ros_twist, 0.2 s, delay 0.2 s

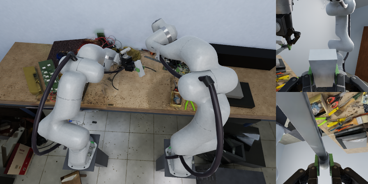R 489 -289 291, -37 -53 -76, 86 -50 -7, 23. L 476 -30 284, -58 -74 33, -73 66 19, 42. Camera -175 -32 1109, 49 1 -87, 6 -100 2

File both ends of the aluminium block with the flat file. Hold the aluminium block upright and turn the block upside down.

right_twist: {linear: {x: -0.057, y: 0.049, z: -0.117}, angular: {x: -0.02, y: 0.01, z: -0.65}}
right_gripper: {position: 0.000}
left_twist: {linear: {x: 0.058, y: 0.067, z: -0.065}, angular: {x: 0.42, y: -0.11, z: 0.51}}
left_gripper: {position: 0.002}
